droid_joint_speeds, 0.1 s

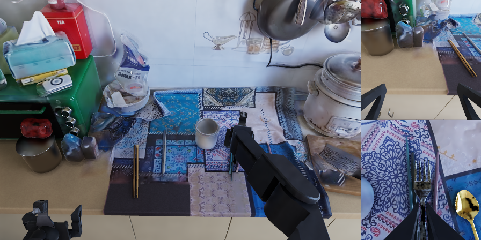R joints -66 14 70 -34 -74 -32 47, 694 -241 38, 47 -12 -88, -25 -97 0, 11. L joints -14 -17 16 123 24 -4 -44, 369 322 126, 94 -1 -35, 0 -100 2, 99. Camera -2 -21 872, 70 1 -71, 1 -100 1

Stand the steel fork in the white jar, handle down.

[-0.01, -0.01, 0.00, 0.03, -0.01, 0.03, 0.01, 1.00, 0.00, 0.00, 0.00, 0.00, 0.00, 0.00, 0.00, 0.01]
